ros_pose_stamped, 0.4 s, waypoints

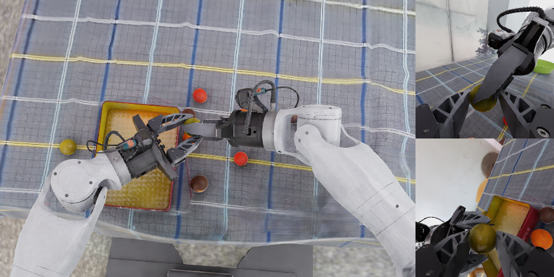R 385 41 166, 8 92 -39, 37 -39 -85, 32. L 388 40 168, 59 -78 -22, -79 -61 7, 35. Camera 148 -12 1035, 25 2 -97, 10 -100 0
right_pose: {position: {x: 0.3853, y: 0.0412, z: 0.1663}, orientation: {x: -0.821, y: -0.135, z: -0.136, w: 0.537}}
right_gripper: {position: 0.0321}
left_pose: {position: {x: 0.3885, y: 0.0396, z: 0.1680}, orientation: {x: 0.710, y: -0.322, z: 0.549, w: 0.301}}
left_gripper: {position: 0.0353}

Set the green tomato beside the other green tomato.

right_pose: {position: {x: 0.3853, y: 0.0413, z: 0.1670}, orientation: {x: -0.821, y: -0.135, z: -0.138, w: 0.537}}
right_gripper: {position: 0.0263}
left_pose: {position: {x: 0.3873, y: 0.0386, z: 0.1685}, orientation: {x: 0.708, y: -0.323, z: 0.548, w: 0.307}}
left_gripper: {position: 0.0277}
